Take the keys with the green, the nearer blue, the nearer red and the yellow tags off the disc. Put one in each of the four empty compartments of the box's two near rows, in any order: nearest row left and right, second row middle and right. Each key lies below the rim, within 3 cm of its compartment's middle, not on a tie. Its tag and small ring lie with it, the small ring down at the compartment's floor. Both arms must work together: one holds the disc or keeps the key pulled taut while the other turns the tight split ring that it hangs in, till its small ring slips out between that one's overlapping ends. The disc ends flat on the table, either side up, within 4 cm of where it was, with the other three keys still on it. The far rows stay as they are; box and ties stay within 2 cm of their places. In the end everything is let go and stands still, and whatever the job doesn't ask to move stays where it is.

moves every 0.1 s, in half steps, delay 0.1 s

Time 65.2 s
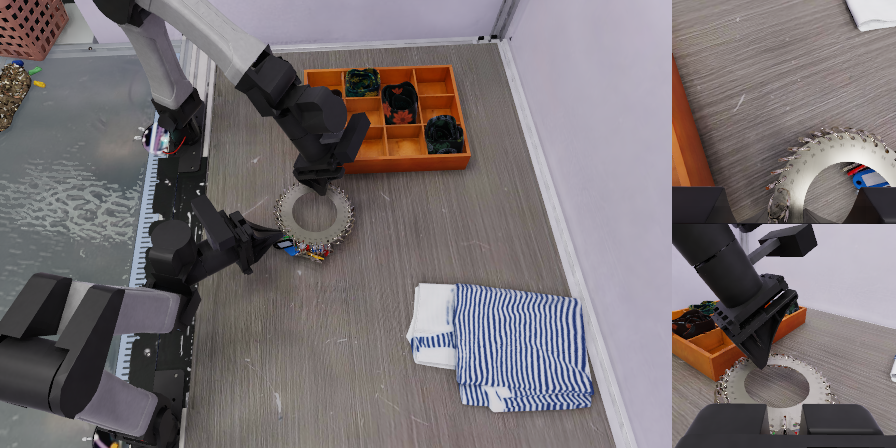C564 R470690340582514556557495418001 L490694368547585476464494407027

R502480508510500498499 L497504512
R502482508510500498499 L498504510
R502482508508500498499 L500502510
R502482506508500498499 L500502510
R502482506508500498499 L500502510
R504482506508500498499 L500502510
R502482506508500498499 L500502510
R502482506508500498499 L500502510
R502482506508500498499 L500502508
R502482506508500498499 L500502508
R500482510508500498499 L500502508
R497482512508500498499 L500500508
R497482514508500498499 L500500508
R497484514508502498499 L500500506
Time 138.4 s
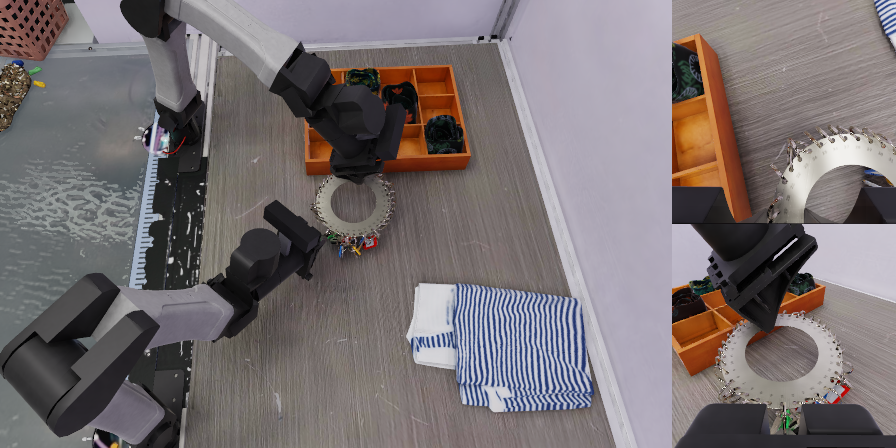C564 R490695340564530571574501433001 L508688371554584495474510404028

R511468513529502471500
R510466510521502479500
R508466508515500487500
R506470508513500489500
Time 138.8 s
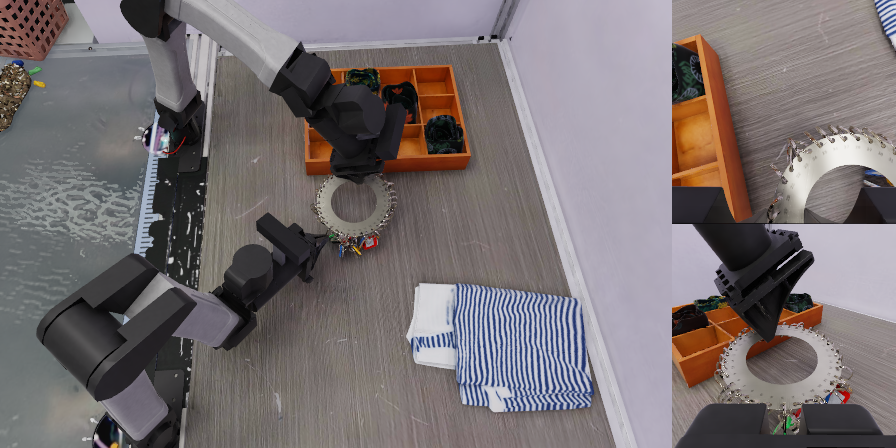C564 R491695341566517573574500433001 L508688371555584495475511404028

R506474508510500490500 L496504500
R504478508508500490500 L494504498
R504486506506500494500 L494504498
R504486504506500494500 L494504498
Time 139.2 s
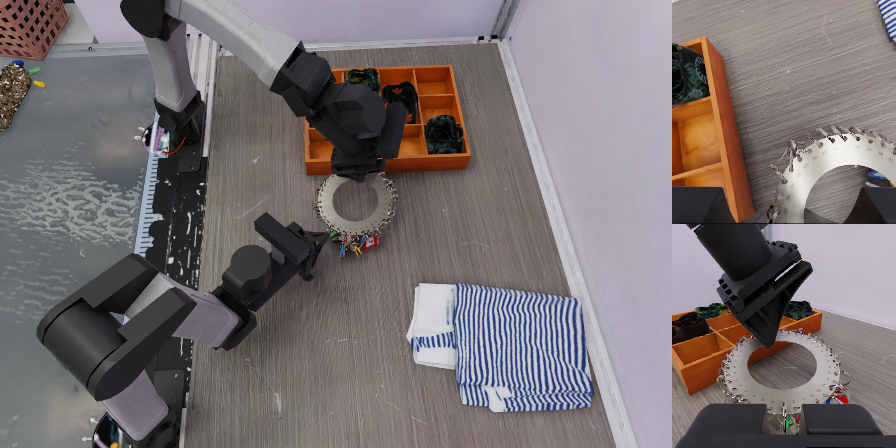C564 R492693341567514573574500433001 L509688371555583496476512404028

R504486504506500494500 L496504500
R502486506506500494500 L496504500
R502486506506500494500 L496504500
R502486506506500494500 L494504500
R504486504506500494500 L494504498
R504486504506500494500 L494504498
R504486506506500494500 L494504500
R502486506506500494500 L496504500
R502486506506500494500 L496504500
R504486506506500494500 L496504500
R504486504506500494500 L496504500
R504486504506500494500 L494504500
R502486506506500494500 L494504498
R502486506506500494500 L494504498
R502486506506500494500 L496504500
R504486506506500494500 L496504500
R504486504506500494500 L496504500
R504484504506500494490 L494506498
R502482506506500494499 L494508498
R502480506506500494499 L494510498
R502478506506500494499 L496512500
R504476504506500494499 L496514500
R504472504506500494499 L496514500
R502470506506500494499 L496516498
R502468506506500494499 L496518500
R502466506506500494499 L496520500
R504464506506500494499 L494522500
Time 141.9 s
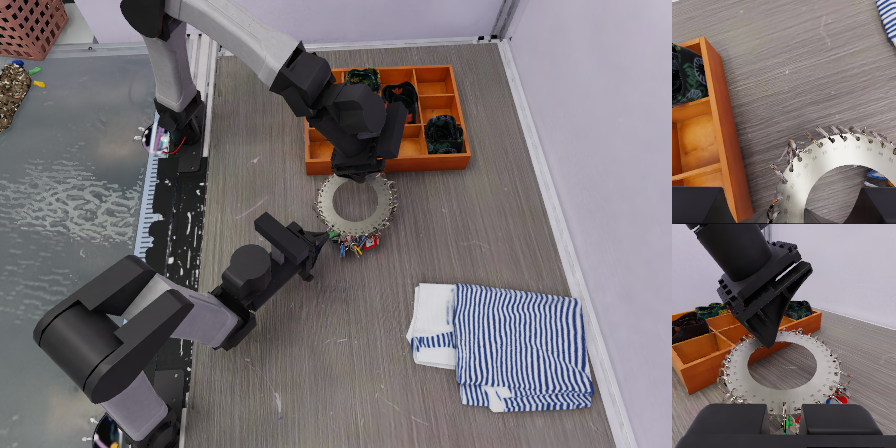C564 R492693341567514573574500433001 L509688371555583495475511404028

R504466508508500492499 L494522502
R504466508508500492499 L494520504
R504464510510500492499 L496520506
R506464510510500492499 L494518506
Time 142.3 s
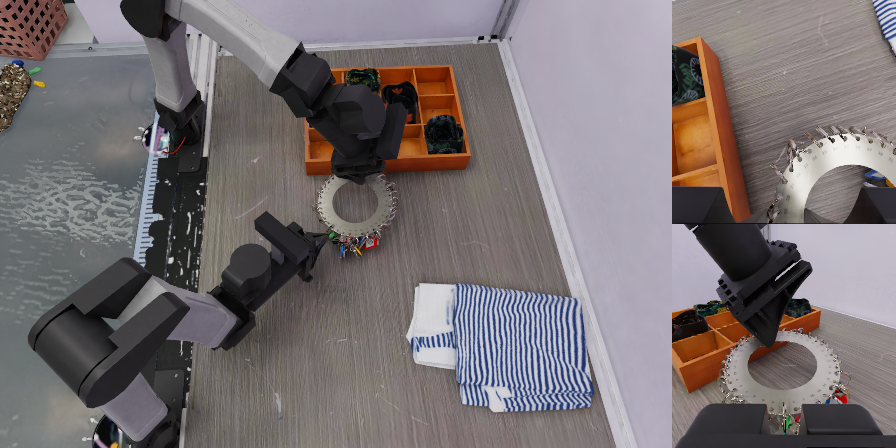C564 R491693340567516573574500432001 L509688371555583494475510404028

R504464510510500492499 L494518506
R504464510510498492499 L494518504
R504464510510498492499 L494518504
R504464510510500492499 L494518506
R504464510510500492499 L494518506
R506464510510500492499 L494518506
R504464510510498492499 L494518506
R504464510510498492499 L494518506
R504464510510500492499 L494518506
R506464510510500490499 L494516506
R506462510510500490499 L496514506
R505460512512500491499 L496510506
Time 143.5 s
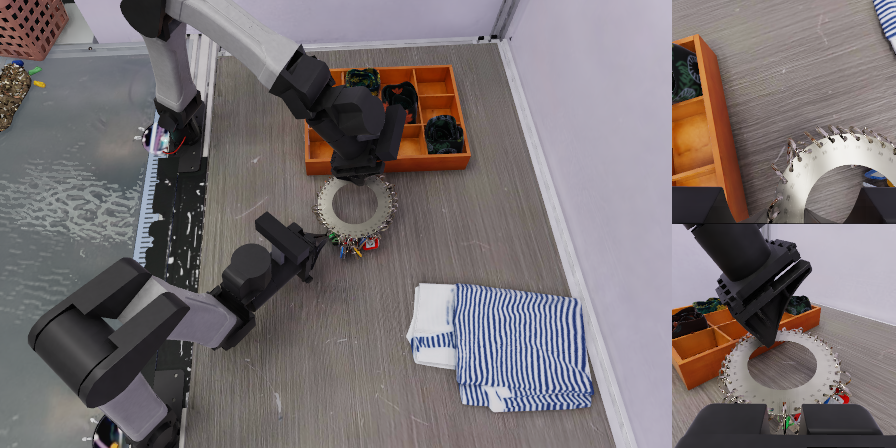C564 R491694340567517572574500432001 L509689370555583494475509404028

R505458512512498491499 L496508506
R505456512513498489499 L496506504
R505456512513498489499 L496506504
R505456512513500489499 L496506506
R505456512513500489499 L496506506
R507456512513500489499 L496506506
R505456512513498489499 L496506506
R505456512513498489499 L496506506
R505456512513500489499 L496506506
R505456512522494499499 L496506504
R505456512530490507499 L496506504
